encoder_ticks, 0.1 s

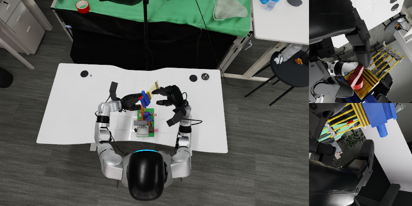R joints -30 -15 -9 -2 -13 -30 23, 315 -43 331, 24 89 -38, 32 30 90, 60, tips 0 49 136, -2 120 131, -42 45 65. L joints -46 32 -11 26 -82 70 -15, 327 36 298, -26 -76 60, -62 61 50, 36, tips 13 -62 127, 11 -107 133, -36 -43 61. Camera -3 -33 1091, 36 0 -93, -2 -100 0
1704,1875,1946,2030,1900,1711,2309,60,0,49,136,-2,120,131,-42,45,65,1526,2409,1925,2349,1118,2842,1872,36,13,-62,127,11,-107,133,-36,-43,61

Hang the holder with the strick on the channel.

1704,1875,1946,2030,1900,1712,2309,66,1,49,136,-2,120,131,-42,45,65,1526,2403,1922,2340,1114,2841,1871,0,13,-62,127,11,-107,133,-36,-43,60
